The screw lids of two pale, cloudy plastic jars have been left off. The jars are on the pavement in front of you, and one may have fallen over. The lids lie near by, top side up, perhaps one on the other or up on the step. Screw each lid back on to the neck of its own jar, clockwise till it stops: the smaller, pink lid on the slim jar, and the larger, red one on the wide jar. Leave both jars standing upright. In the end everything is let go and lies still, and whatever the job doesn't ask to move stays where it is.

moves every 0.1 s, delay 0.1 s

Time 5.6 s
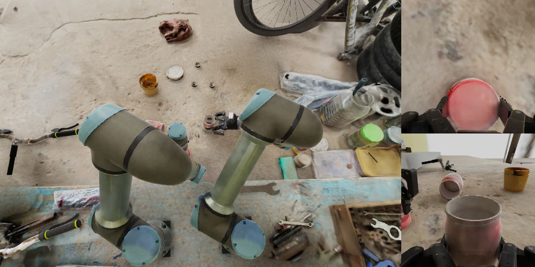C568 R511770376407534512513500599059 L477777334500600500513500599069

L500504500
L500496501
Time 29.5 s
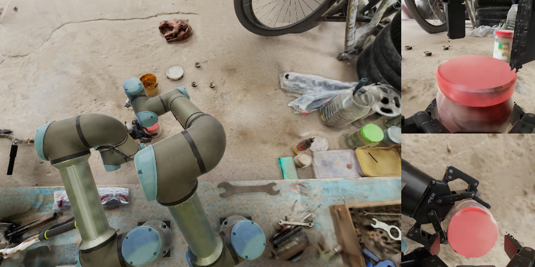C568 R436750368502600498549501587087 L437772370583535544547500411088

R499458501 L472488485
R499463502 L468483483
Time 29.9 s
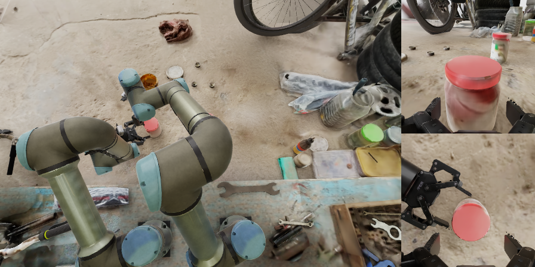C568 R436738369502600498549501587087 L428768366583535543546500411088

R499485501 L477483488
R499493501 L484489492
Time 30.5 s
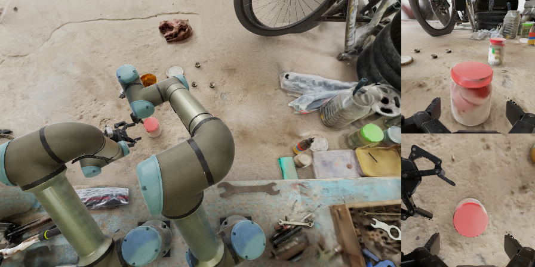C568 R436734369502600498549501587087 L420761361583535544546500411088

R499498501
R500498501
hold
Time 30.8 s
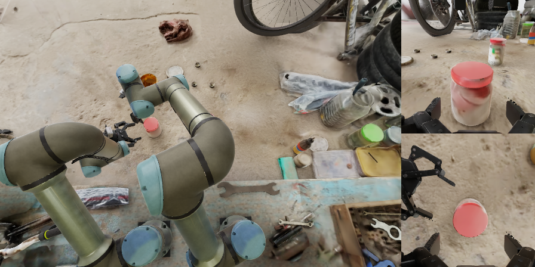C568 R435734369502600498549501587087 L420761361583535544546500411088

hold
hold
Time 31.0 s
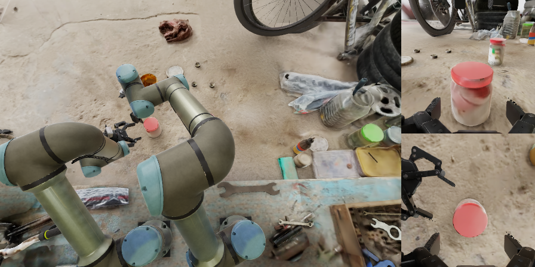C568 R435733369502600499549501587087 L420761361583535544546500411088

hold
hold
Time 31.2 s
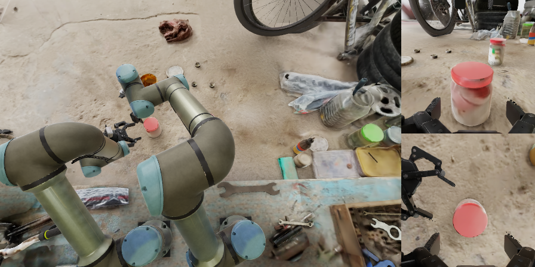C568 R435733369502600499549501587087 L420761361583535544546500411088

hold
hold
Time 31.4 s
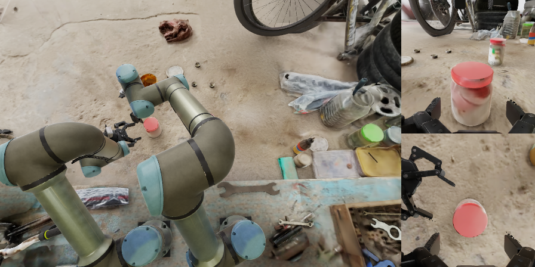C568 R435733369502600499549501587087 L420761361583535544546500411088

hold
hold
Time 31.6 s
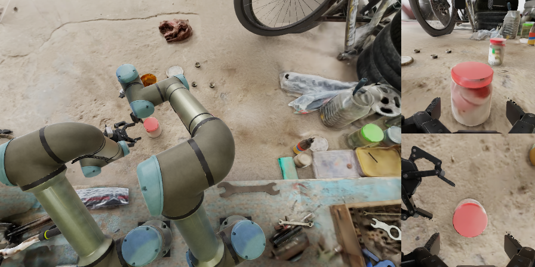C568 R435733369502600499549501587087 L420761361583535544546500411088

hold
hold
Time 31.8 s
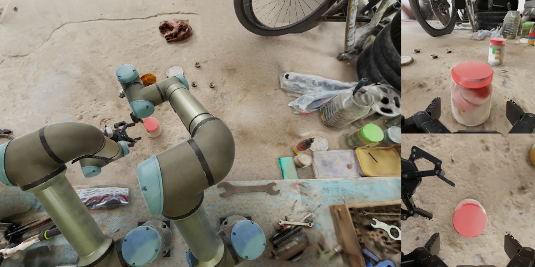C568 R435733369502600499549501587087 L420761361583535544546500411088

hold
hold
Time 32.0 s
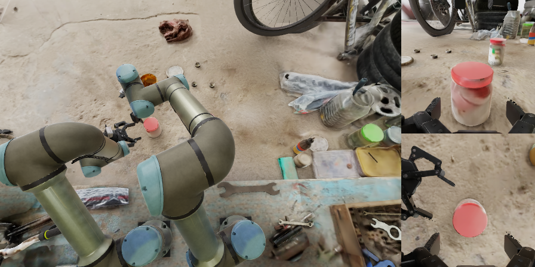C568 R435733369502600499549501587087 L420761361583535544546500411088

hold
hold
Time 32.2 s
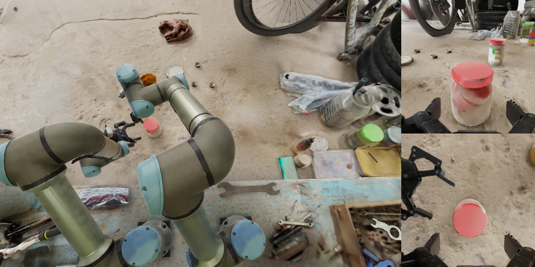C568 R435733369502600499549501587087 L420761361583535544546500411088

done
